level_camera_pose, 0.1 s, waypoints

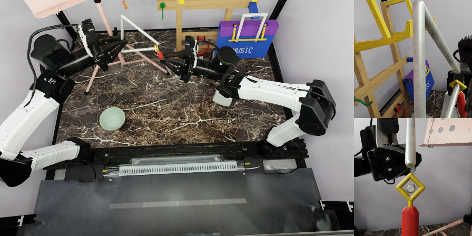R -43 500 414, -97 -21 15, 15 2 99, 12. L -166 441 431, 90 -12 42, 43 16 -89, 8. Camera 878, -1 92 38, 100 1 0
R489625353403479515515502599012 L459610358590488542543516411008

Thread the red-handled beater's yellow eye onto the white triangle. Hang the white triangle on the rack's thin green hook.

R486625354404478515515501599000 L459610358590488542543516411000
